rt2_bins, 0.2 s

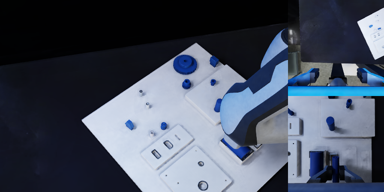R 443 -301 57, 0 1 -100, 45 -89 0, 13. L 321 258 307, -4 0 -100, 0 -100 0, 78. Camera 128 27 750, 54 -13 -83, -23 -97 0

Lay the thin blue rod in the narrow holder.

0 127 129 124 128 128 128 255 128 128 128 128 128 128 0
